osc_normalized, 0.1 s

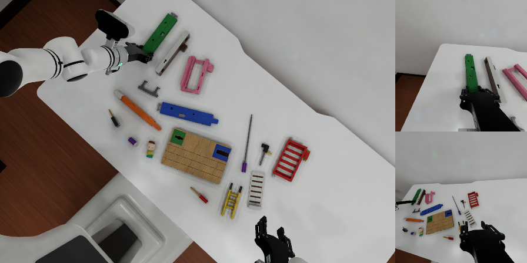R 332 -241 213, 50 25 -83, 18 -97 -18, 46. L 474 369 19, 55 8 -83, 15 -99 0, 38. Camera 319 -14 843, 9 9 -99, 68 -73 0

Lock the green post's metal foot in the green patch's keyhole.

[0.017, 0.045, 0.009, 0.027, -0.017, 0.005, -0.44, 0.000, -0.001, 0.077, -0.002, -0.002, 0.004, 1.00]
